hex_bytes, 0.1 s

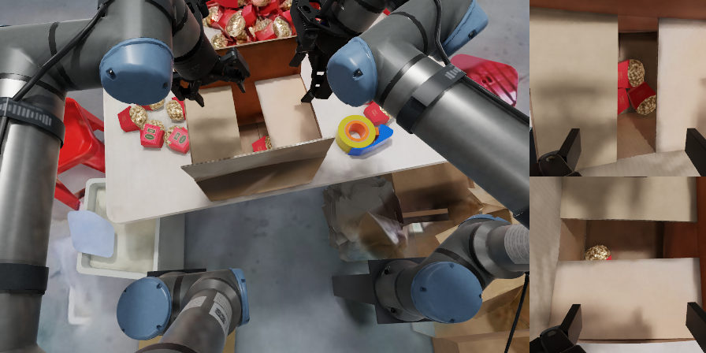R 66 543 398, -41 91 -10, -23 0 97, 87. L -94 539 366, 25 97 4, 95 -25 19, 87. Camera 879, -1 94 33, 100 1 0

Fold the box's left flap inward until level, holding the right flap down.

done
